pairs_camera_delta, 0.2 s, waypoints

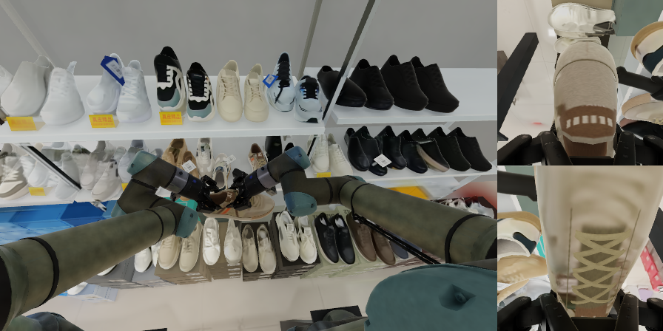R -75 126 683, -73 49 48, 9 76 -64, 63. L -105 135 691, 66 46 60, -5 -76 64, 60. Camera 795, 4 -65 -76

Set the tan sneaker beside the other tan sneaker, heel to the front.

R: position x=+0 y=+0 z=+0 grip=-34 | L: grip=-41
